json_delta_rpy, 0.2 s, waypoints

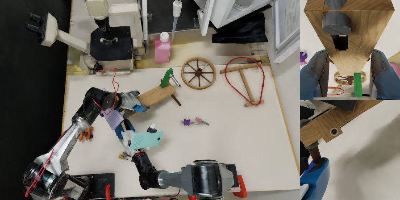R 260 102 84, 89 32 -32, 6 -78 -62, 27. L 335 5 122, 21 -36 -91, 87 49 1, 68. Camera 46 -24 984, 32 -1 -95, -7 -100 -1

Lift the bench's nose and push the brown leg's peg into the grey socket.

{"right": {"position": {"x": -1.6, "y": -1.6, "z": -0.2}, "grip": 0.20}, "left": {"position": {"x": 0.7, "y": -1.4, "z": 1.9}, "rotation": {"roll": -1.4, "pitch": -0.8, "yaw": 0.5}, "grip": 0.22}}
